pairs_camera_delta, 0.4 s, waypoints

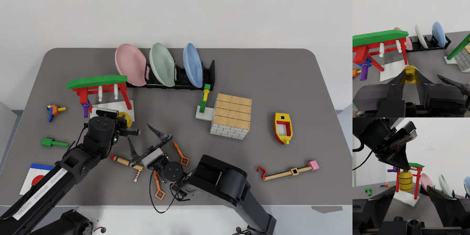R -129 54 792, -60 -79 16, 80 -57 18, 78. L -190 -1 761, 12 -48 87, 99 14 -6, 20. Camera 880, 1 -45 -89

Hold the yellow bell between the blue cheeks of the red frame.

R: position x=-33 y=-10 z=+13 rotation rx=+2.1 ry=-1.0 rz=-3.0 grip=-1 | L: position x=+0 y=-1 z=-1 rotation rx=+0.2 ry=+0.1 rz=+0.0 grip=-20
